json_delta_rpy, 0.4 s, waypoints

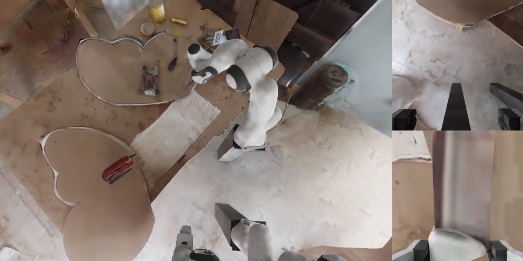R 328 -732 112, -13 -16 -98, 76 -64 1, 53. L 331 302 305, -1 -1 -100, 0 -100 1, 78. Camera 304 2 1289, 2 -25 -97, -100 -7 0

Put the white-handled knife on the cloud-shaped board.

{"right": {"position": {"x": 100.8, "y": 19.8, "z": -9.7}, "rotation": {"roll": 1.2, "pitch": -0.1, "yaw": 14.3}, "grip": 0.15}}
